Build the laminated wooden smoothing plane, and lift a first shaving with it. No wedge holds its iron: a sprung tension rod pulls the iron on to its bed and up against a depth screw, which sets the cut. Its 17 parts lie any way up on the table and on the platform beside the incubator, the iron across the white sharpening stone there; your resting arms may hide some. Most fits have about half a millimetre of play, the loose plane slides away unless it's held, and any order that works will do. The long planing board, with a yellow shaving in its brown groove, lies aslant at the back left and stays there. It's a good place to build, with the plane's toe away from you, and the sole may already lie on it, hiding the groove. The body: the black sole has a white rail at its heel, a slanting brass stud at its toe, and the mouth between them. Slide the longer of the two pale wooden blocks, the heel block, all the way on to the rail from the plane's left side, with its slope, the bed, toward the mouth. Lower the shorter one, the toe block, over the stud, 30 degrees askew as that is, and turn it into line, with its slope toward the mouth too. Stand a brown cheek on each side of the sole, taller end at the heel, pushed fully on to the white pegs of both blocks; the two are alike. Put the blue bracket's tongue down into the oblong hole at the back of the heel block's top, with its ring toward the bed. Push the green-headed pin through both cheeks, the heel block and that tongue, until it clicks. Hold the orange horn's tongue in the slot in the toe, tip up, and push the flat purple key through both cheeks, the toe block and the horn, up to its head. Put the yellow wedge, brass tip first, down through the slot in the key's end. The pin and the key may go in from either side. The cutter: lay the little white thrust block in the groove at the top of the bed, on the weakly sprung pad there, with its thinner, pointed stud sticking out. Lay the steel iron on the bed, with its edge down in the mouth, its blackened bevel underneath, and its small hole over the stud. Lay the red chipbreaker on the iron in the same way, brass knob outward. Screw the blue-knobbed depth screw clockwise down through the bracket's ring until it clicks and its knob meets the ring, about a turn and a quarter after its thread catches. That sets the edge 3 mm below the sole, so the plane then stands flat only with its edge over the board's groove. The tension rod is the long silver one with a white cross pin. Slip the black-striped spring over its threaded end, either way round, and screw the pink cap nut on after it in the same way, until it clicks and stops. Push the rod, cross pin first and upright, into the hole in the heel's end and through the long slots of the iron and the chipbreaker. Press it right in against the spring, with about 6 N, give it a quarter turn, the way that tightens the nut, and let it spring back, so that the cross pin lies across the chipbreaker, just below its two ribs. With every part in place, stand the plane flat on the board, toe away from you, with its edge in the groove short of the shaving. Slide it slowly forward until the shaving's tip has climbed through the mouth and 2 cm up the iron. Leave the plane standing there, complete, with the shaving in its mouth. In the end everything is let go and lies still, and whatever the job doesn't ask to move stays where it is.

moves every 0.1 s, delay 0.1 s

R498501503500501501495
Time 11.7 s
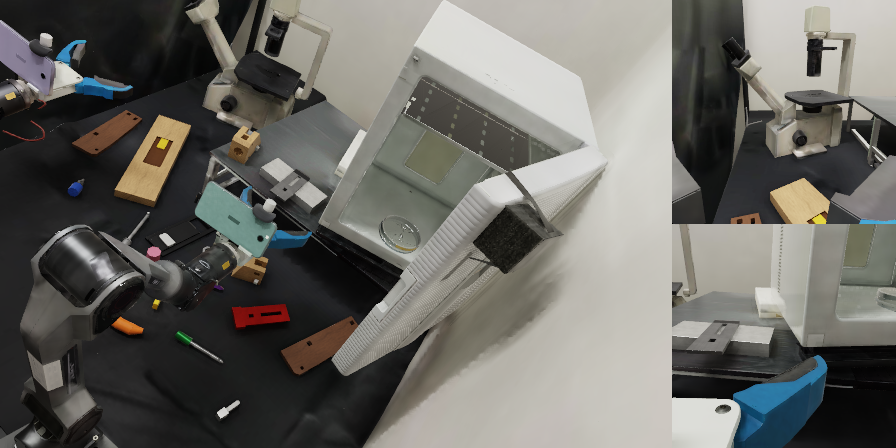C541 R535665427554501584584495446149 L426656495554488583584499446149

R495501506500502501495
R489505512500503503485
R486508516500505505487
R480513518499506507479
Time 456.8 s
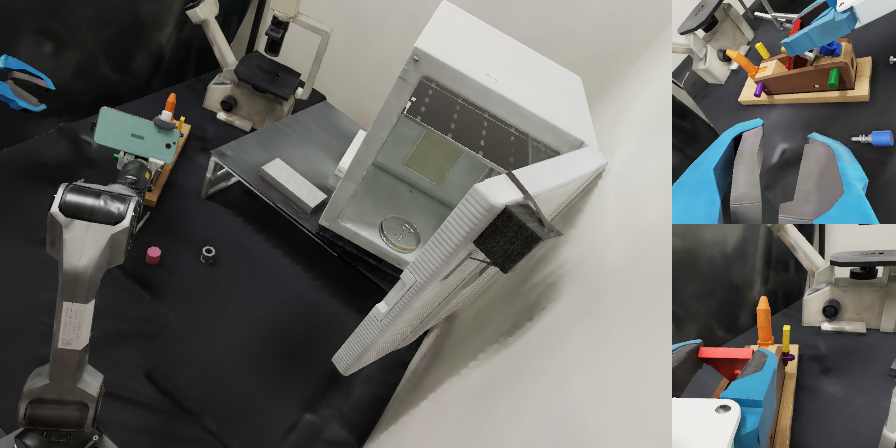C541 R453680479497512599600505502049 L404667461574547548524548415030

R500507499
R500506499
R500505499
R500504499
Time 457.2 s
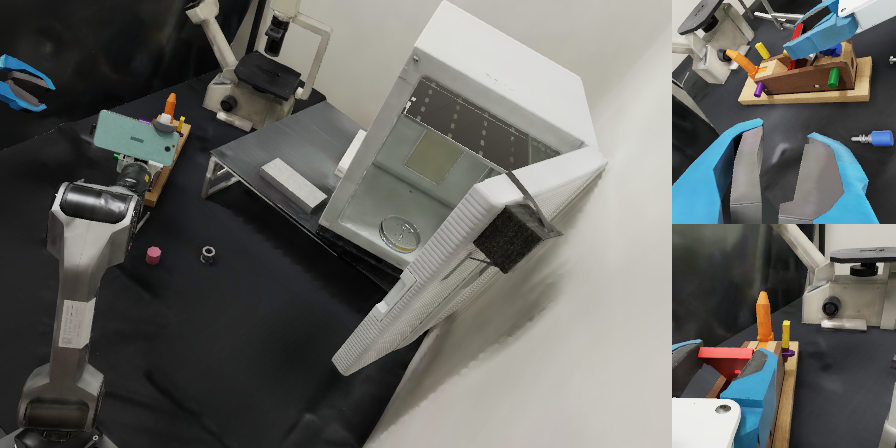C541 R453681479497512599600505502049 L404667461574547548524548415030

R500503499
R500503499
R500503499
R500502500
R500502500
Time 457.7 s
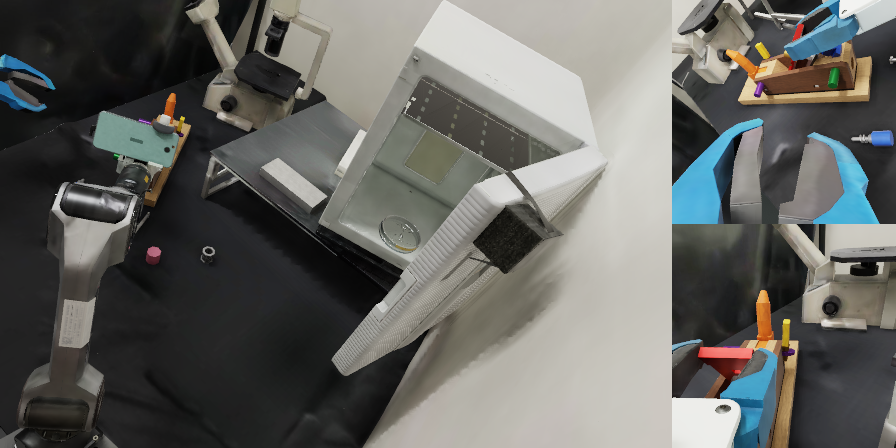C541 R453682478497512599600504502049 L404667461574547548524548415030

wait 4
R500501500
R501501500
R501502500
R501503499
R500503499
R500504498
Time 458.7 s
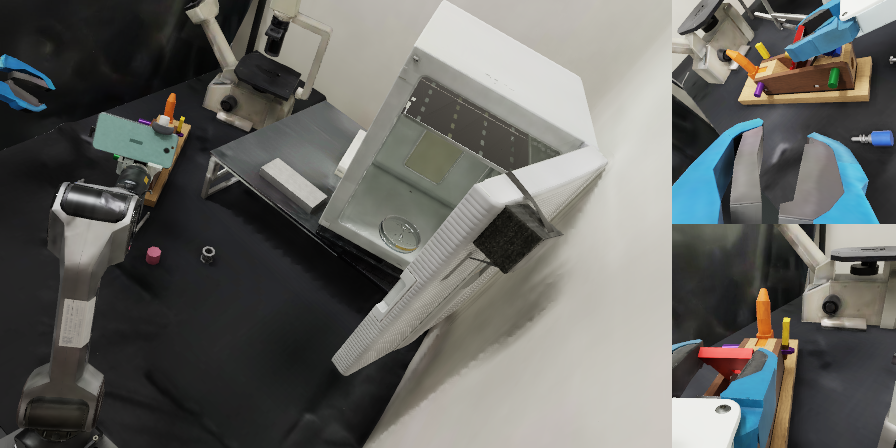C541 R453682478497512599600504503049 L404667461574547548524548415030

R500504497
R500504497501500500490
R500504497
R500503497
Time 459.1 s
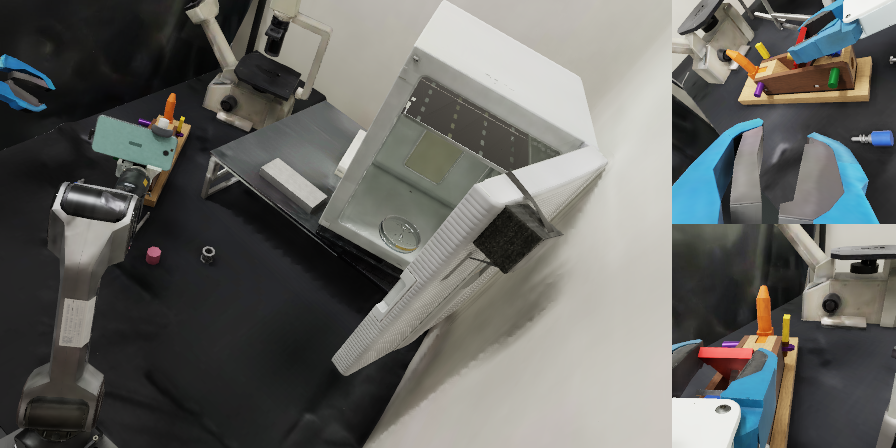C541 R453683478497512599600503503049 L404667461574547548524548415030

R500502497
R500502497
R500502498
hold
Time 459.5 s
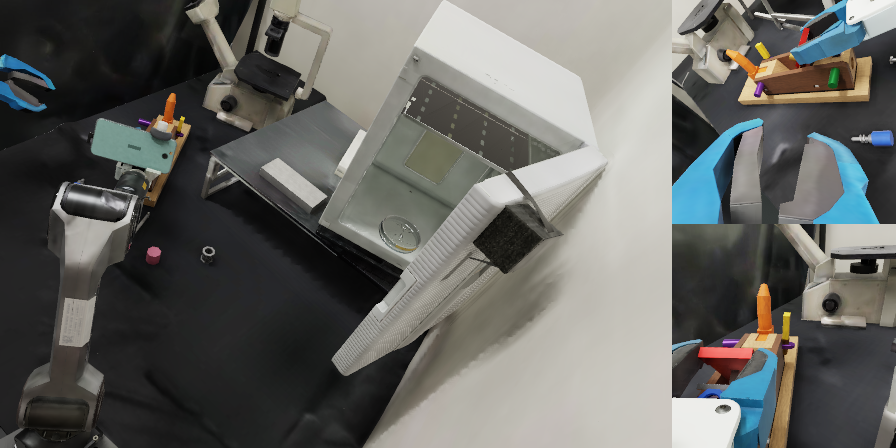C541 R453684477497511599600503503049 L404667461574547548524548415030

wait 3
R501501499
R500501499501500500490
R500502497
R500503496502500500490
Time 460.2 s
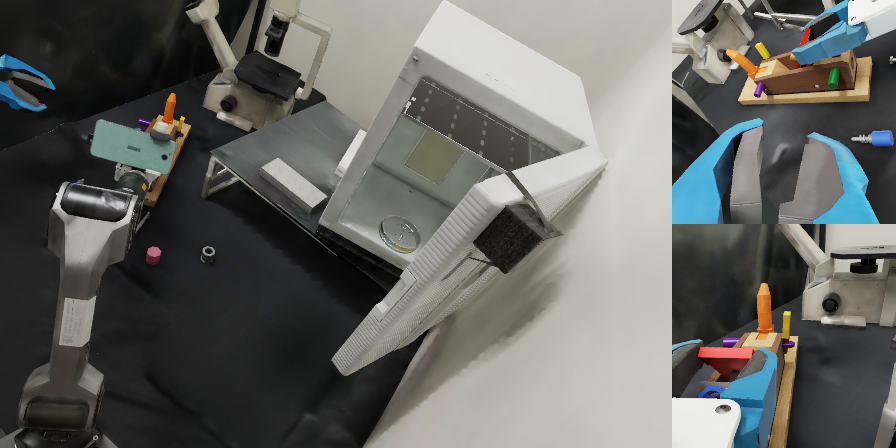C541 R453684476497511599600503503049 L404667461574547548524548415030

R501504495503500500490
R501504495504500500490
R500504495504500500490
R500504495503500501490
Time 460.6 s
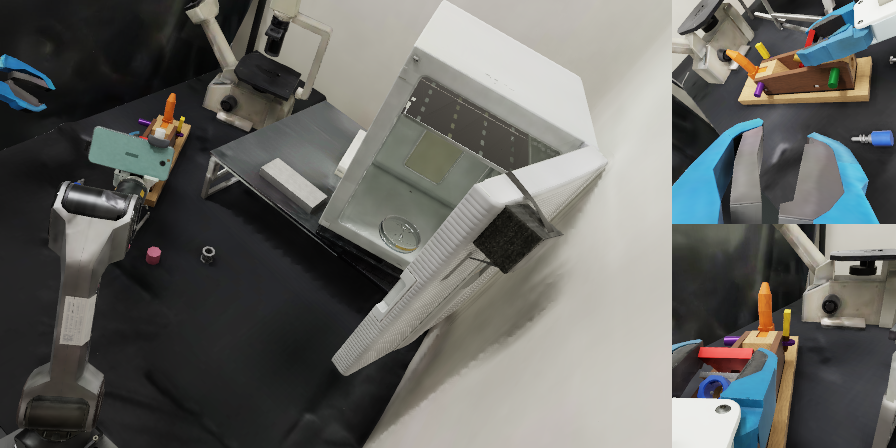C541 R453686474497507600600503503049 L404667461574547548524548415030

R500504495503500501490
R500504495
R500504496502500500490
R500504497
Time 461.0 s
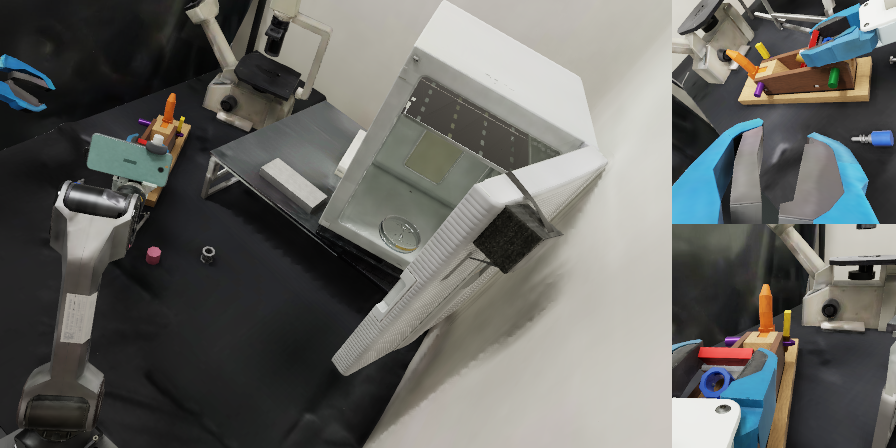C541 R453686473497504600600503503049 L404667461574547548524548415030

R500504498
R500503498
R500503498
R500503498
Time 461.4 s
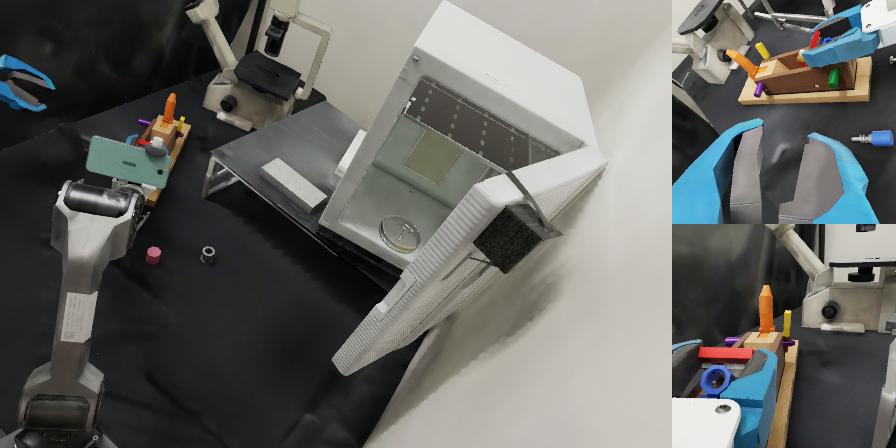C541 R453686473497503600600503503049 L404667461574547548524548415030

R500503499
R500503499
R500503499
R500502499
R500502500
R500502500
R500502500
R500502500
R500502500
R500502500
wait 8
R500501500500500500515
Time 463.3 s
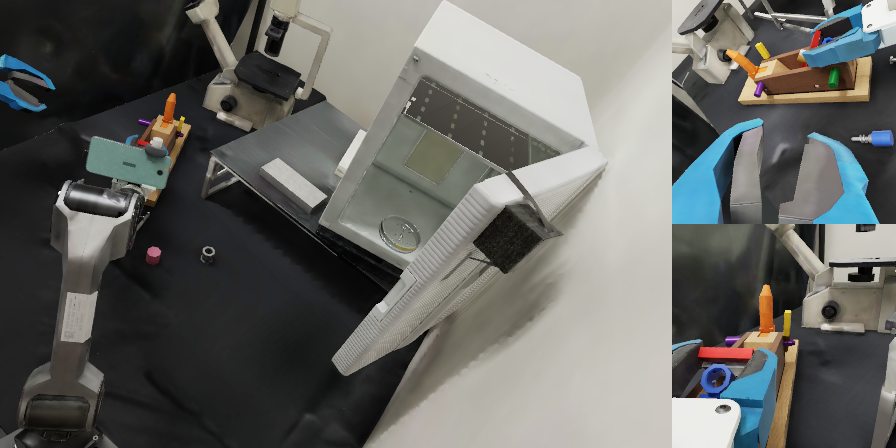C541 R453686473497502600600503503049 L404667461574547548524548415030

R500501500500500500515
R500500500500500500511
hold
R500498501
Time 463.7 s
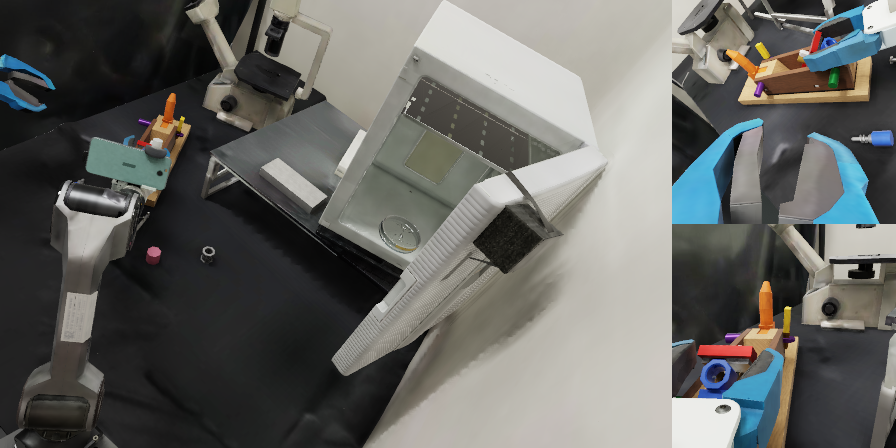C541 R453687472497504600600503503062 L404667461574547548524548415030

R500498501
R500492496
R500486492
R500478486
R499472483
R499473483
R499477484
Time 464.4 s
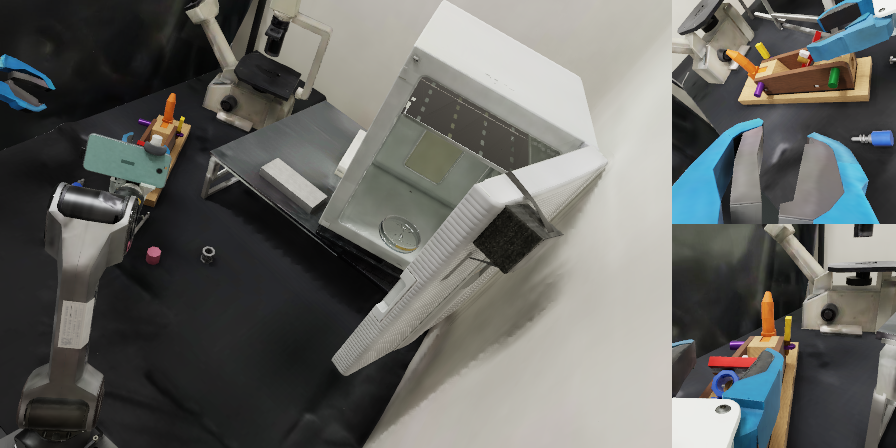C541 R453680468497503600600504503062 L404667461574547548524548415030

R499486490
R500493495
R500498498
hold
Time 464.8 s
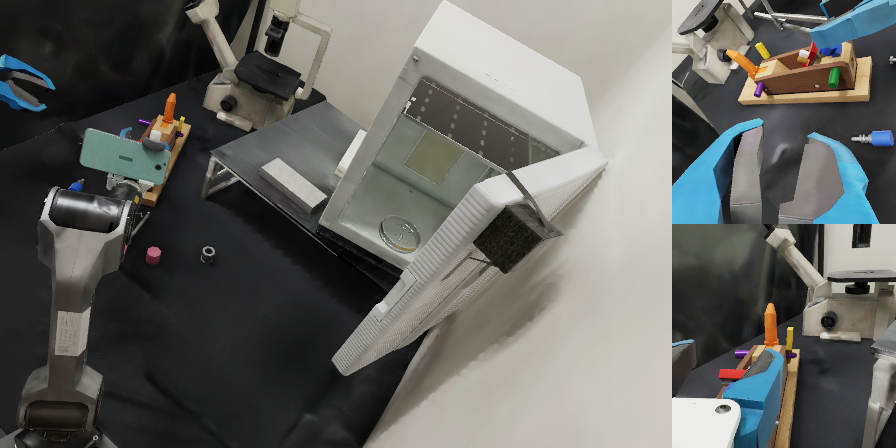C541 R453677465497503600600504503062 L404667461574547548524548415030

hold
R500498499
R500498499
R500498500
hold
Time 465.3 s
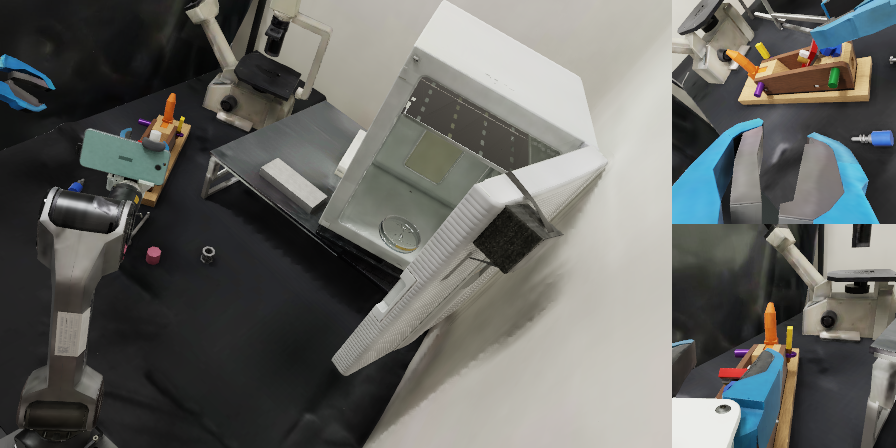C541 R453677465497503600600503503062 L404667461574547548524548415030

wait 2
R495501495499500501500
R490503490
R483507479498500502493
R478510472497500502493
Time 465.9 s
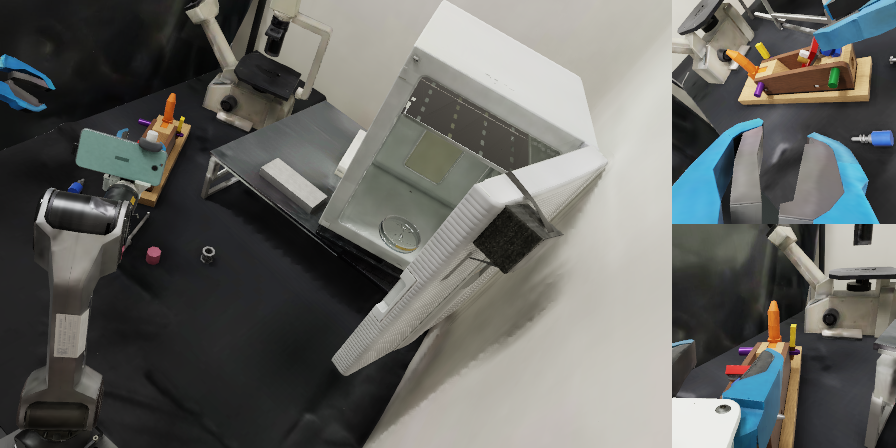C541 R450678462497505600600505503060 L404667461574547548524548415030

R481506475498500502500
R482507475498500502494
R481509473498500502494
R484510474498501502500
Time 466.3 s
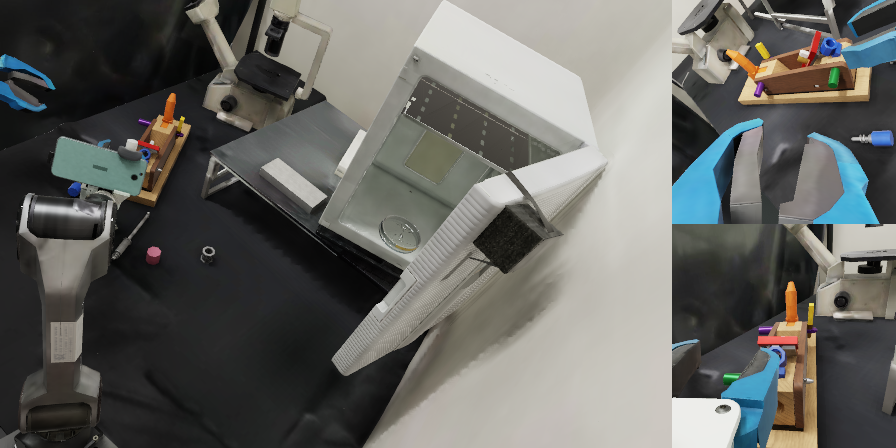C541 R443682452496510599600507503052 L404667461574547548524548415030

R480515477497501501500
R478519480496501500500
R479519484497501500500
R480524484496501499500
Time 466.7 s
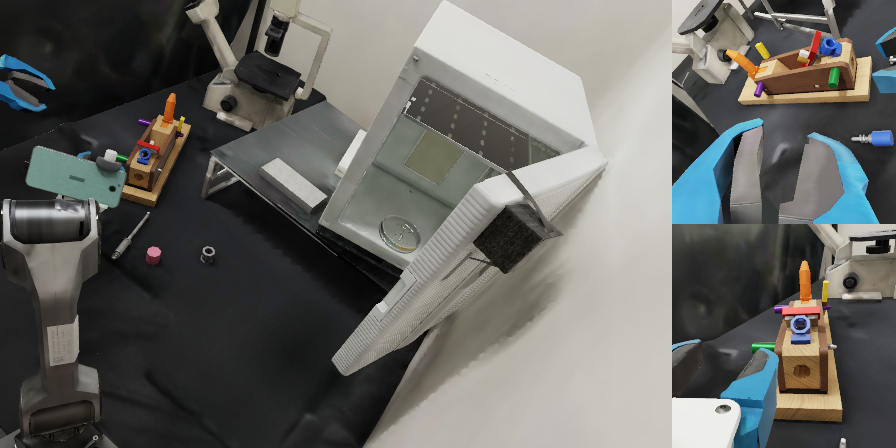C541 R435687445496514599600508503051 L404667461574547548524548415030

R480529484495501498500
R480529484495501497500
R483527485496501497500
R488523487497501497500
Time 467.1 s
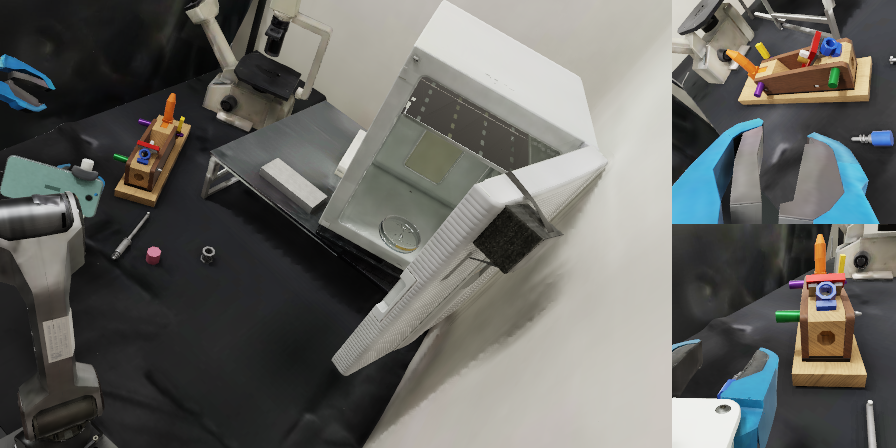C541 R427696439496520598600506503051 L404667461574547548524548415030

R492519489498501497500
R494515491498501497500
R495513492499501497500
R497510494
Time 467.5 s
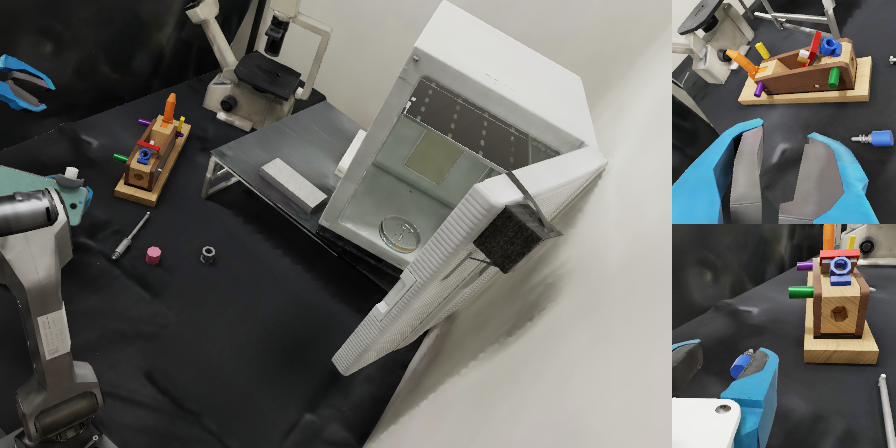C541 R424700436497522597600504502051 L404667461574547548524548415030

R498509495499501498500
R499508496
R499508496
R498509495499501498500
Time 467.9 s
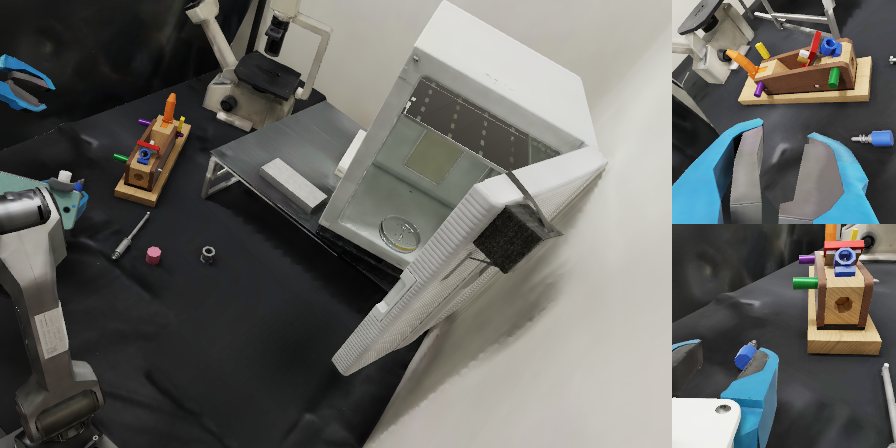C541 R423702434498523597600503501051 L404667461574547548524548415030

R498508496
R500506498
R501503500
hold
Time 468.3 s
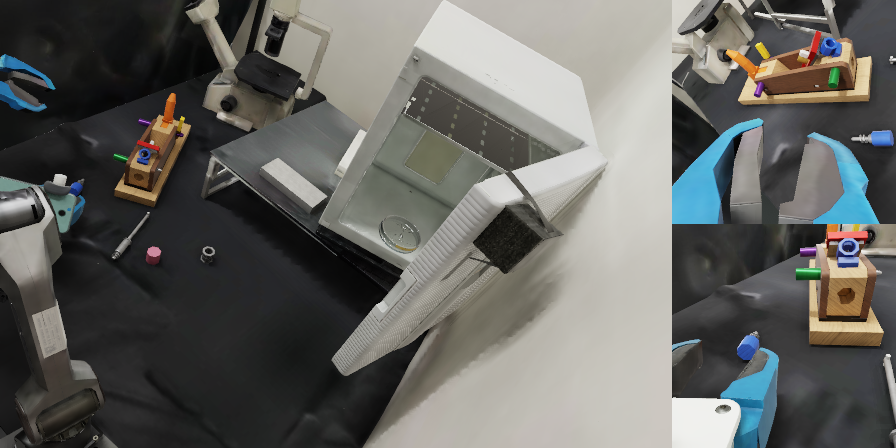C541 R422704433499525597600502501051 L404667461574547548524548415030

hold
hold
hold
hold
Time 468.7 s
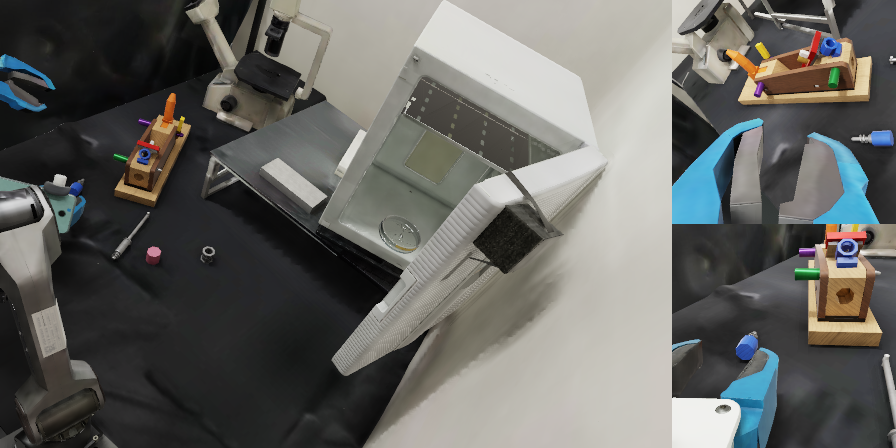C541 R422704433499524597600501500051 L404667461574547548524548415030

hold
hold
hold
R499502505
R499504509501499499500
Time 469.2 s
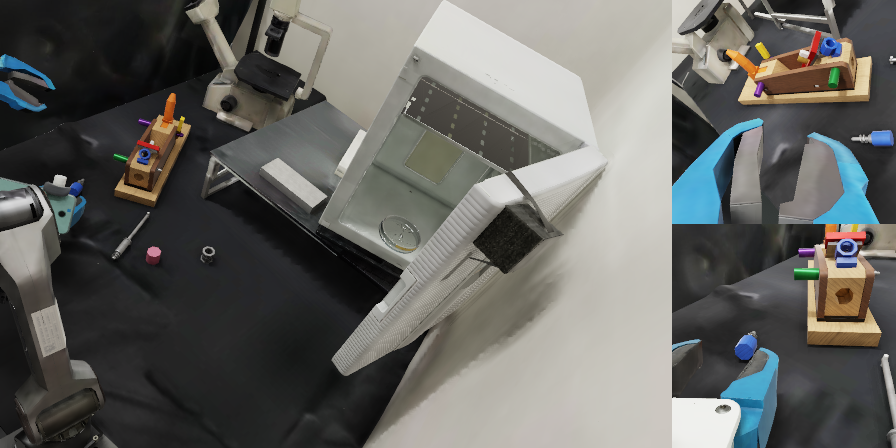C541 R423705433499524597600501500051 L404667461574547548524548415030

R498507519503499499500
R499509527504499500500
R500509531504500501500
R500509530503500501500
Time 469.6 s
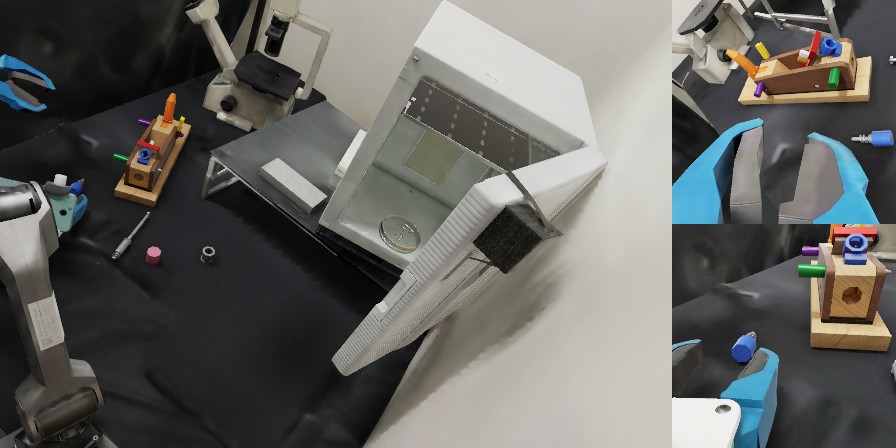C541 R422709440499522598600499501051 L404667461574547548524548415030

R500506526
R500505522
R500503516
R500503511
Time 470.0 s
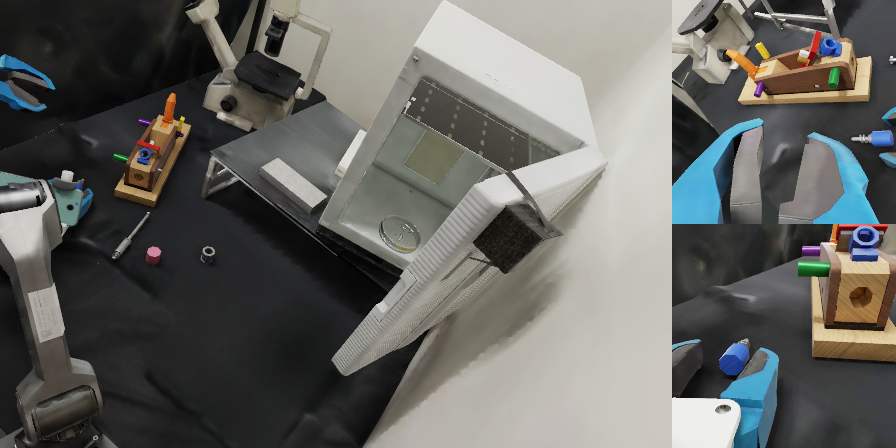C541 R422711447499520598600499501051 L404667461574547548524548415030

R500502507
R501502504
R501502502499500501460
R501502502499499501460
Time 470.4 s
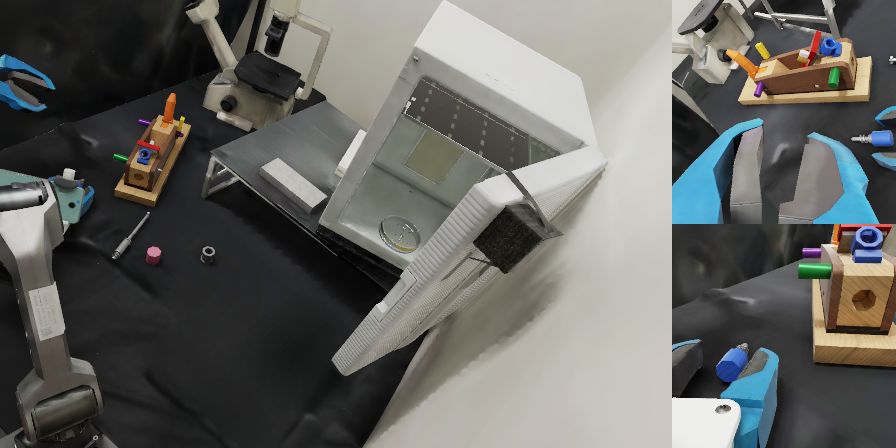C541 R422711448499519598600499501036 L404667461574547548524548415030

R501502502499500501472
R501502501499500501488
R501502501499500501488
R501502501499500501488
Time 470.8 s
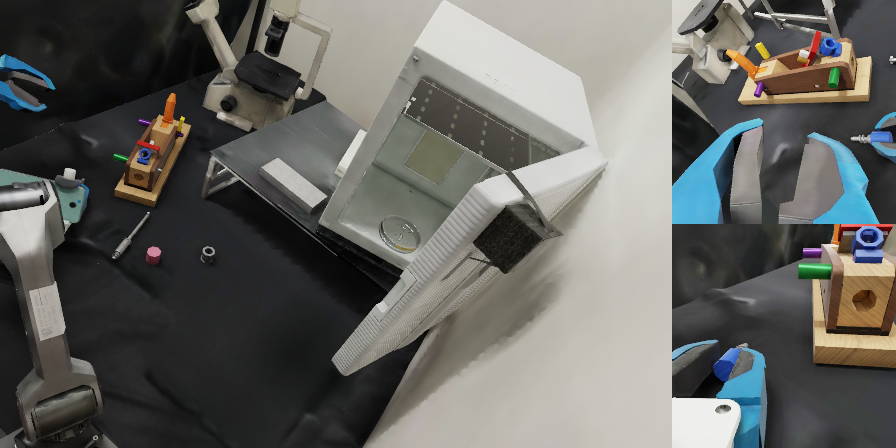C541 R422711448498519598600500502021 L404667461574547548524548415030

R501493500
R500484499
R500475499
R502469499
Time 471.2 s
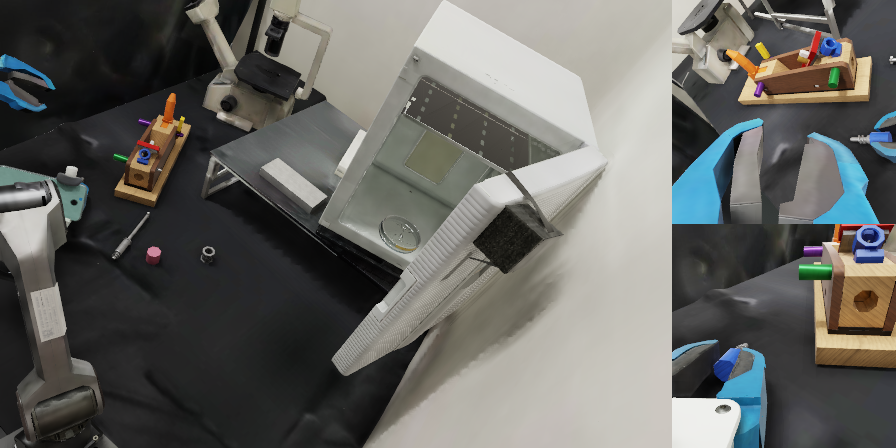C541 R421708449497521598600502502021 L404667461574547548524548415030

R504477499
R504488499
R505496498
R504498498
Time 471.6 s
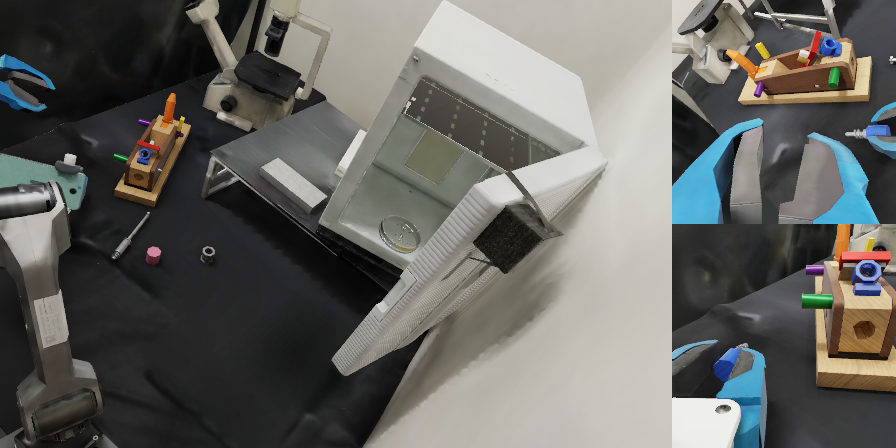C541 R421703449497520598600501503021 L404667461574547548524548415030

R504497499
R504496499
R503496499
R502497499
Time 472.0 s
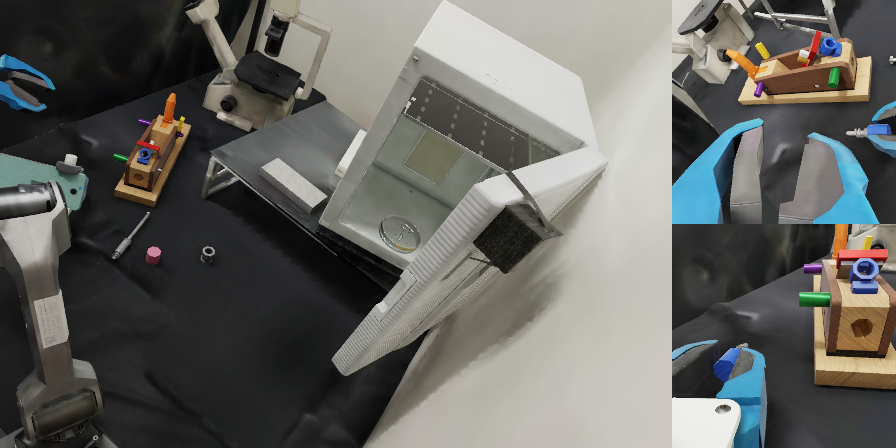C541 R421703449498521598600501502021 L404667461574547548524548415030

R501498499
hold
hold
hold
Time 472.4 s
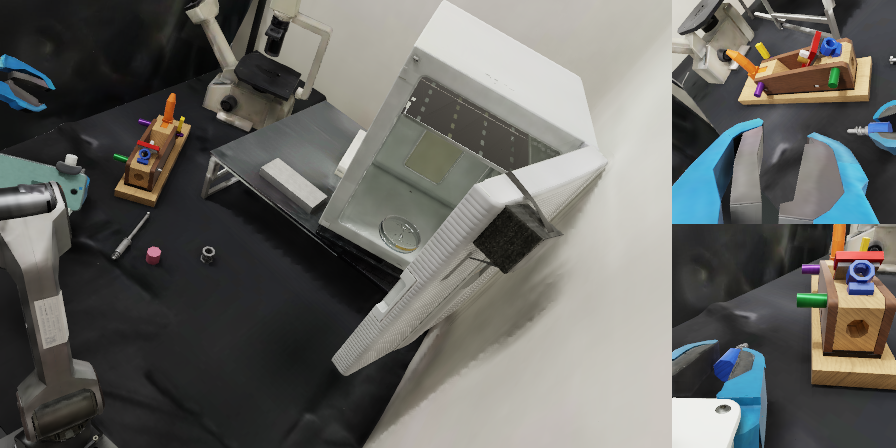C541 R422703448498520598600500502021 L404667461574547548524548415030

hold
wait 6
R501500503498500501490 L503498507499500499500
R502499506496500502490 L505496514497500498500
R502498509493499503490 L511494527495499497505
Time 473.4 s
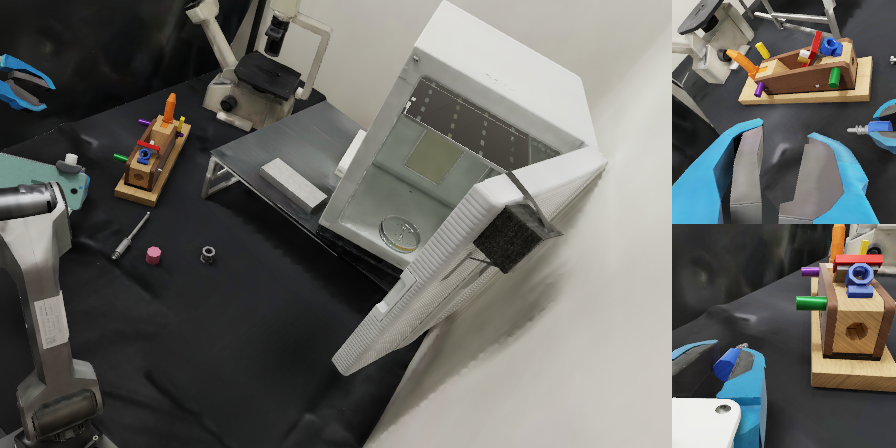C541 R422702449498521598600501502021 L405667463574547547524547415030

R504497512490499504490 L516492535493499496505
R503496512490498504490 L516493534493498496500
R500493510490497504490 L517497535492498496505
R499491509490496504490 L519500536492498496505
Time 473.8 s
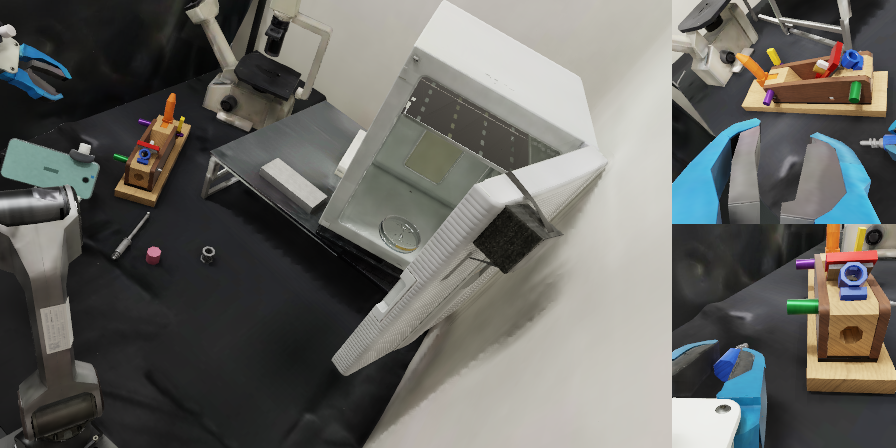C541 R424700452497531595600507501021 L410664474576548544527539412036

R499489508490495504490 L522502538492499496500
R500486505491494504490 L524504537492498496505
R500483502491494503490 L526506536492498496505
R499482500491494503490 L527508534492498497500
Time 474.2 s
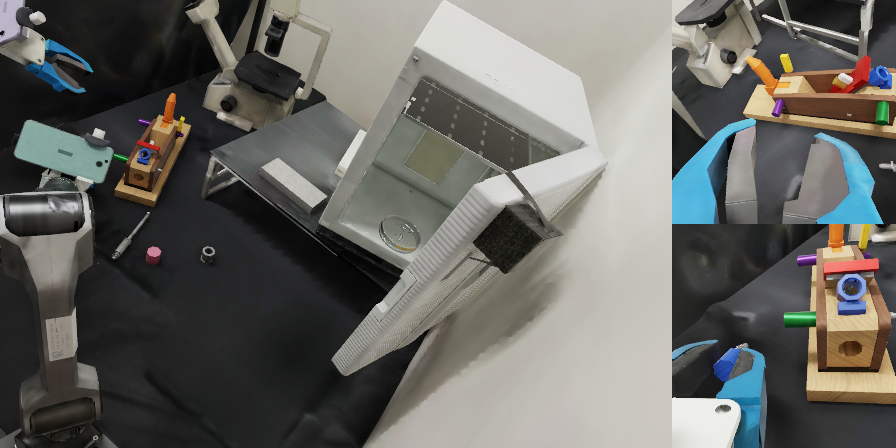C541 R425695453491539591599513504021 L417666486578548540530529409042

R500480498491493502490 L528510533492499497500
R501479495491493503490 L529512531493499497500
R503478493492493503490 L530514530493499497500
R502476491492492502490 L532516528493498497500
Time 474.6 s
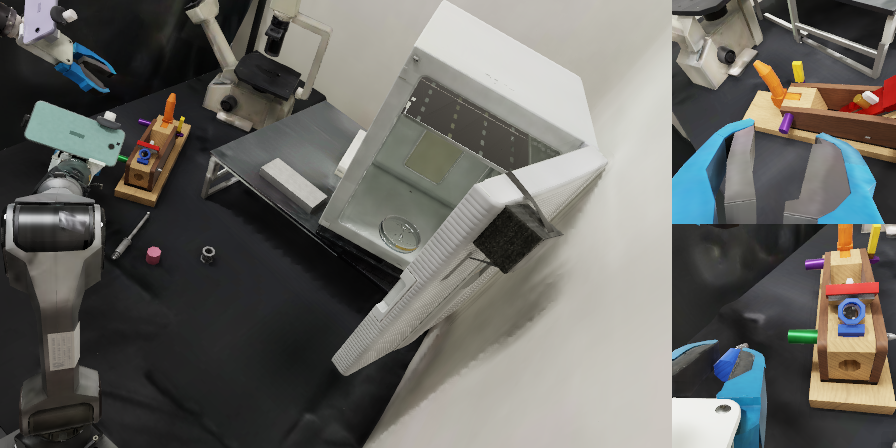C541 R425688452484546587598516510021 L426671497579549537531519407042

R501476490493491501490 L533516526493498497500
R500476489493491501490 L533517524493498497500
R502479493492492499490 L533518522493499498500
R504481497490492498490 L533520521493499498500
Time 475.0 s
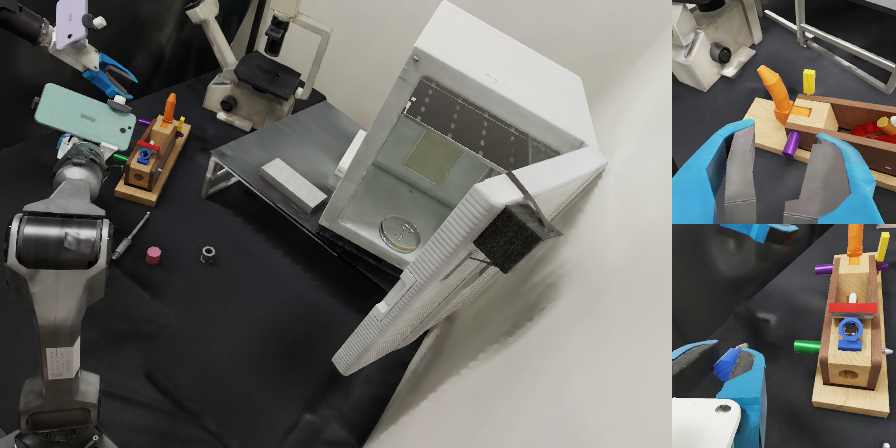C541 R426679450476552582597518517021 L437677505580549534533510406042

R505486499490494498490 L529518517494499498500
R520492502488499494490 L524515512495498498500
R532500506485503491490 L520512509497499499500
R531506505487504492490 L514505507
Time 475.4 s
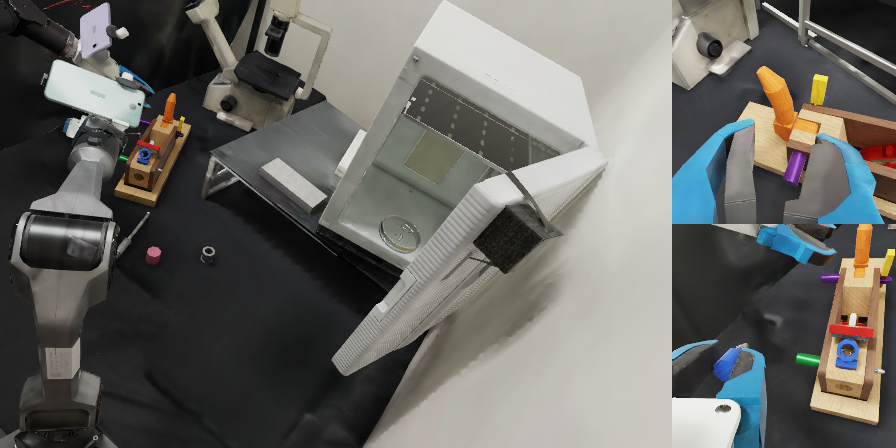C541 R429672452475560576597516519021 L445684510581550531534503406042

R537508503488507492490 L508501504
R537508501489508493490 L504499502
R538506502490509494490 L502498501
R535505502491508494490 L502498501
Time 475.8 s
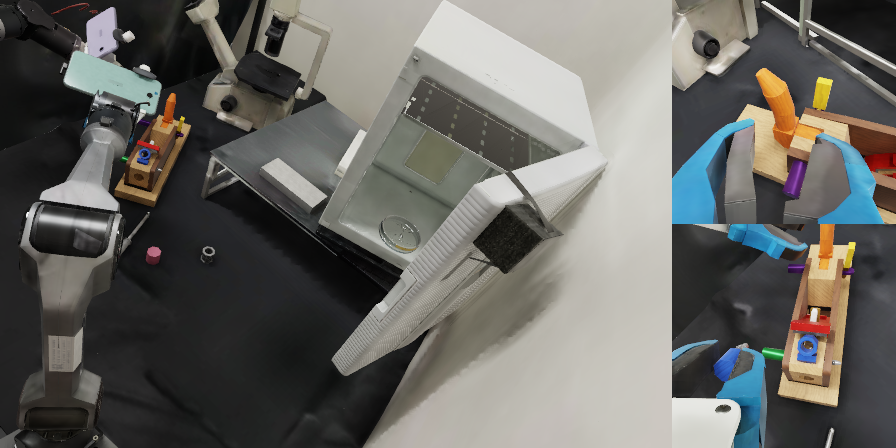C541 R440672453485569571599509511021 L446685510581550531534503406042

R529506502493507495490 L502498501
R524508502494506496490 L502498501
R521509502495505497490 L502498500
R519509502496505498490
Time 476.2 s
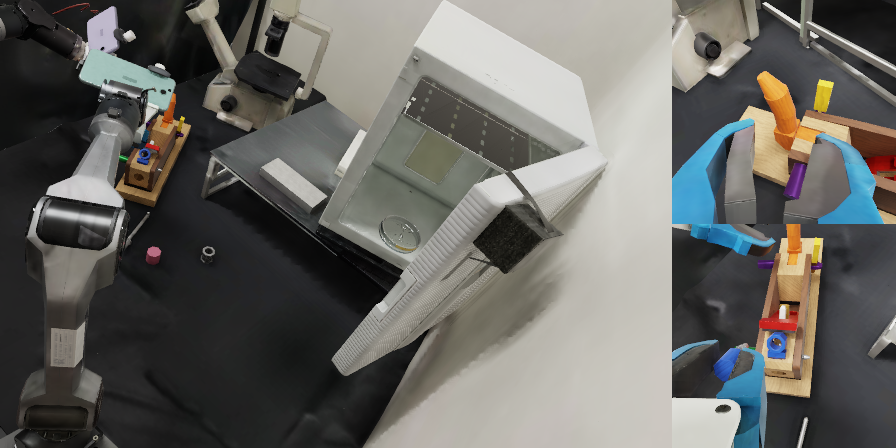C541 R447672455492572569600505505021 L447684511581550531534503406042

R517508501496504498490
R515507501496504498490
R512508502496503498490
R510510503497503499490
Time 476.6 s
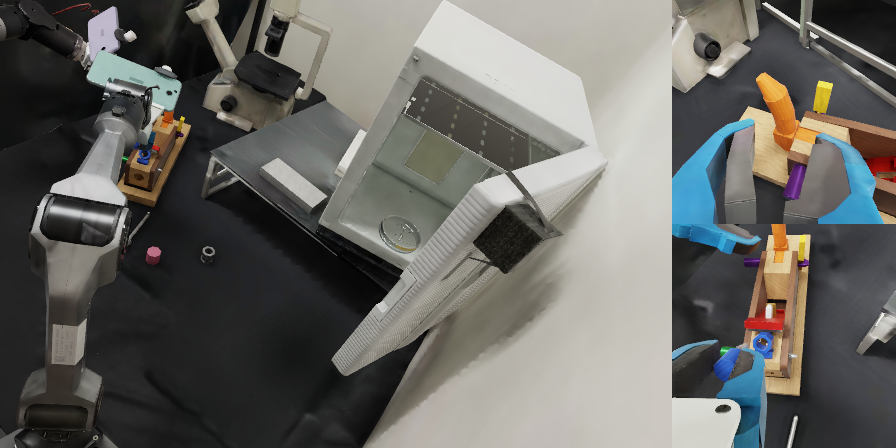C541 R450673456495573568600504502021 L447684511581550531534503406042

R509511503497502499490
R508509502498502499490
R507506501
R507504501
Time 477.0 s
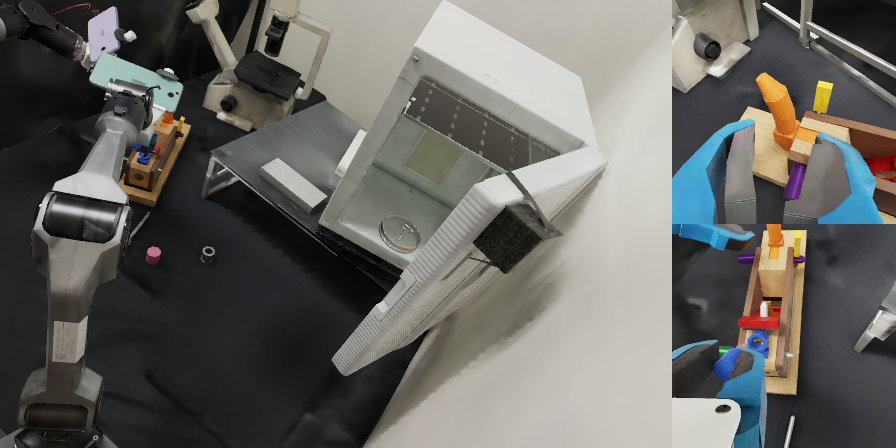C541 R450675456496574567600504502021 L447684511581550531534503406042

R506504501
R506504500
R505504500
R504503500
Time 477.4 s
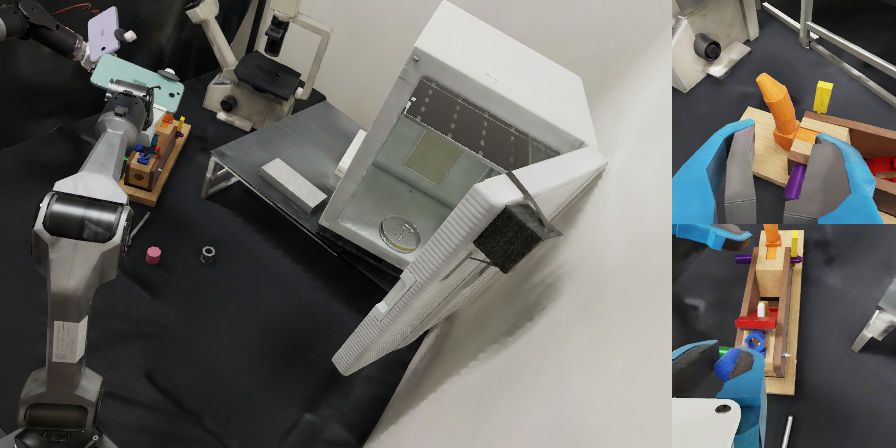C541 R451675456497574567600503501021 L447684511581550531534503406042

R502502500
hold
hold
hold
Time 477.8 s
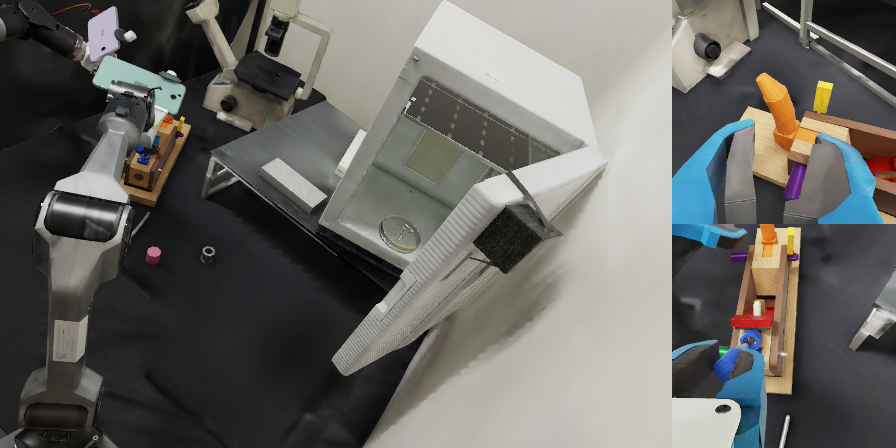C541 R452676457497575566600503500021 L447684511581550531534503406042

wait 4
R500501500 L502502501
L504503501
R501502501 L509506503
R502503502499500499490 L513508504
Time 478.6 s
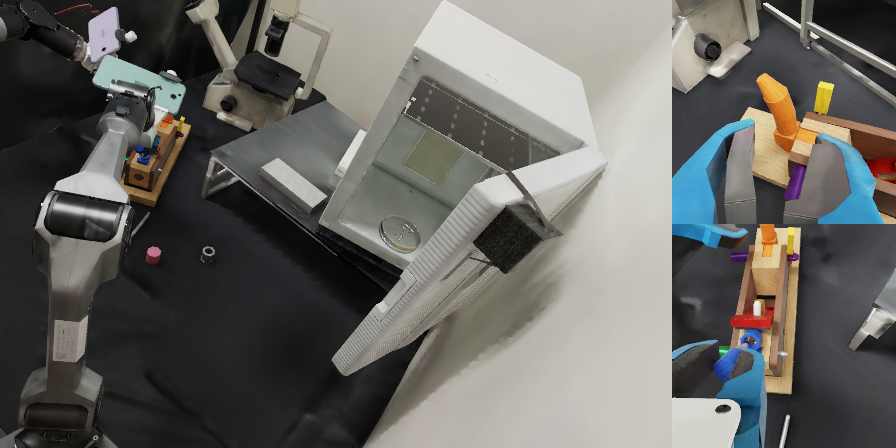C541 R452676456497575566600503500021 L448685511581550531534504406042

R502504503 L516510505
R501505503 L515510505
R501505502 L512508505
R500504503 L510507504
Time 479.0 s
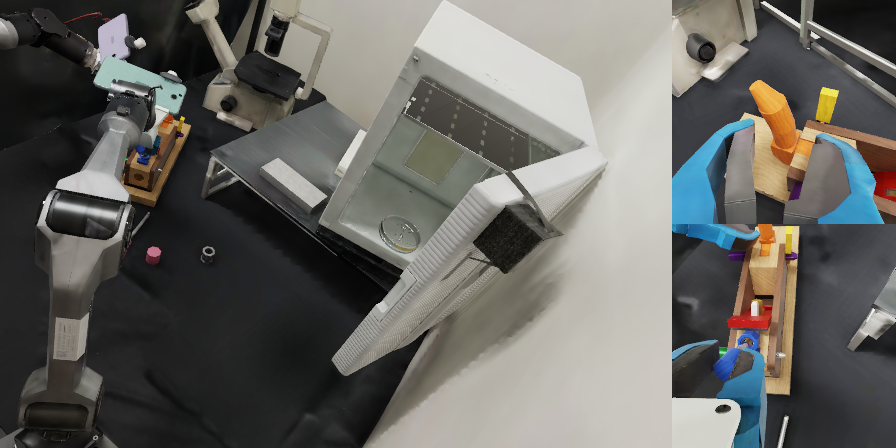C541 R452677457498576565600502500021 L453688513581550531534503406042

R500503503 L508505504
R500502504 L508505503
R500501504 L507505503
R501501504 L507505503
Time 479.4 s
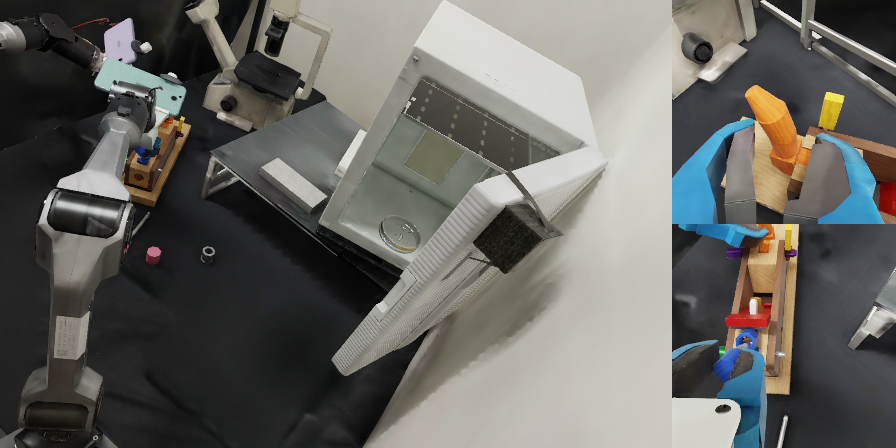C541 R452678458498576565600502500021 L456690514581550531534503406042

R501502505 L506504503
R500502505 L504503502
R500501505 L502502501
R499500504 L501501500499500500466
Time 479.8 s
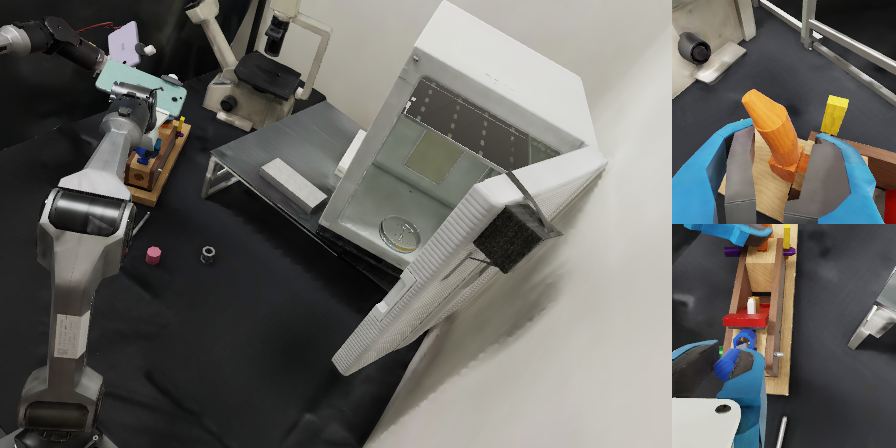C541 R453679458498576565600502500021 L457691514581550531534503406042

R499499504 L500500500499500500466
R500499503 L500501500500500500479
R500499503 L500501500500500500486
R500499503 L500501499500500500486
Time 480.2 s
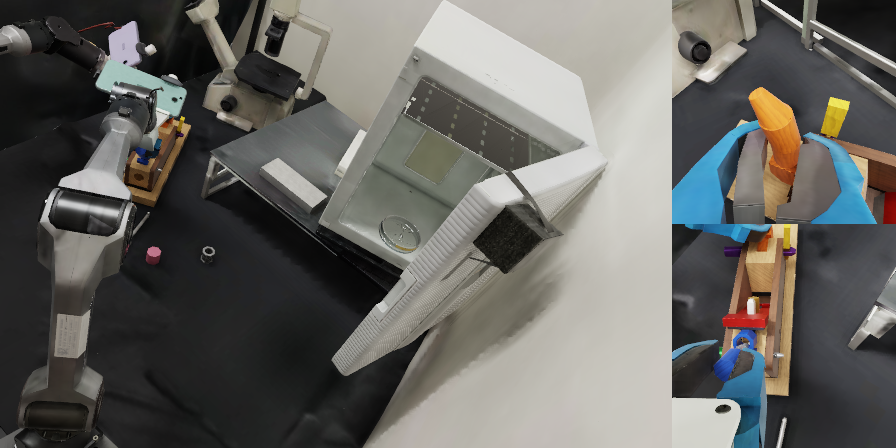C541 R453679458498576565600502500021 L457690515581550531535502406023

R499499503 L500501499500500500486
hold
hold
hold
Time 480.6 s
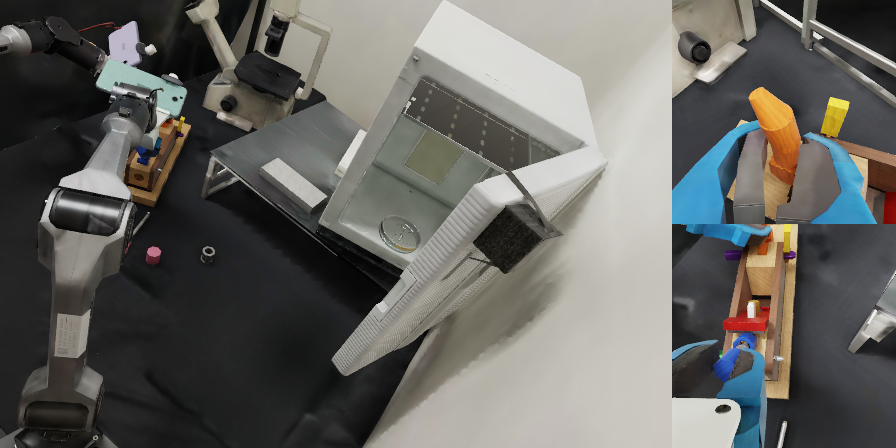C541 R453679459498576565600502500021 L457690514581550531535502406023

hold
hold
hold
R500501501
